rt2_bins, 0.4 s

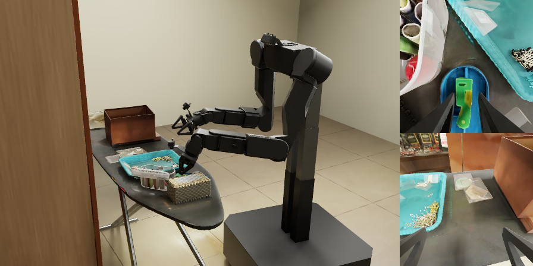R 449 -239 107, 93 -2 -36, -3 -100 -2, 99. L 527 93 44, 36 -21 -91, -51 -86 0, 31. Camera 1033 1686 823, -32 -88 -34, -94 34 0

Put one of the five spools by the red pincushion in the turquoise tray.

0 128 128 128 128 128 128 2 133 132 178 116 86 122 191
